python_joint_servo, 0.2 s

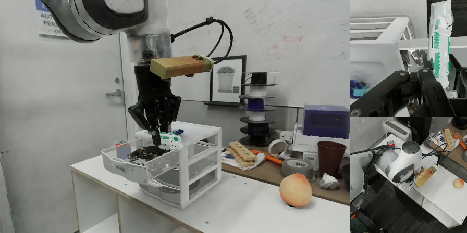R joints -16 5 8 -124 0 135 -94, 569 -75 198, 9 0 -100, -99 8 -9, 22. Camera 230 -414 339, 74 64 -19, 65 -76 -4
arm.servo_j([-0.276, 0.092, 0.144, -2.163, -0.004, 2.351, -1.633])
arm.gripper.move(0.022)

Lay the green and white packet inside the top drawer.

arm.servo_j([-0.206, 0.002, 0.204, -2.287, -0.006, 2.425, -1.588])
arm.gripper.move(0.000)
